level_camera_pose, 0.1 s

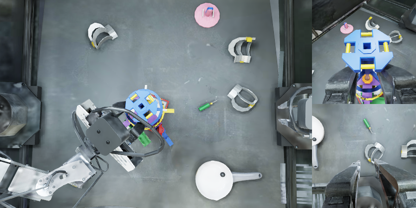R 282 481 6, -42 91 2, 1 -2 100, 22. L -29 454 17, 65 48 59, 67 1 -75, 19. Camera 721, 0 100 6, 100 0 0
R571620252458591502501498600022 L493613254565548559567501425019

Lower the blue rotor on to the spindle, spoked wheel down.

L493617254564549559567503426000
